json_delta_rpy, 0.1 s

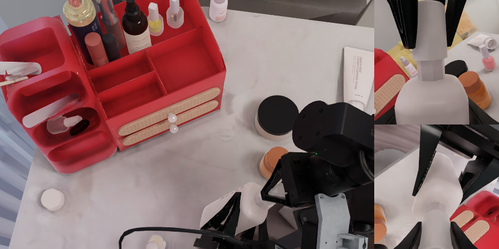R 50 -132 203, 2 52 -85, 7 85 52, 25. L 47 -96 148, 81 -59 -2, -52 -70 -50, 47. Camera -39 24 829, 34 -8 -94, -23 -97 0

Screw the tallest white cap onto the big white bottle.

{"right": {"position": {"x": -0.1, "y": 1.1, "z": -1.7}, "grip": 0.00}, "left": {"position": {"x": 0.7, "y": 0.2, "z": -0.5}, "grip": 0.05}}
